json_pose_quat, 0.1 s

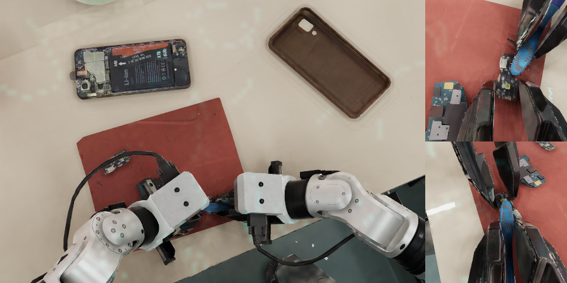R 226 -23 22, 32 79 -53, 93 -38 0, 11. L 240 18 14, 7 -64 -76, -99 -15 3, 19. Camera 86 49 933, 24 -10 -97, -37 -93 0
{"right": {"position": [0.226, -0.023, 0.022], "rotation": [0.273, -0.725, -0.487, -0.403], "gripper": 0.011}, "left": {"position": [0.240, 0.018, 0.014], "rotation": [0.237, 0.715, -0.608, 0.252], "gripper": 0.019}}

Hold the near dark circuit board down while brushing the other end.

{"right": {"position": [0.233, -0.027, 0.016], "rotation": [0.270, -0.733, -0.485, -0.393], "gripper": 0.000}, "left": {"position": [0.245, 0.019, 0.014], "rotation": [0.226, 0.719, -0.604, 0.258], "gripper": 0.007}}
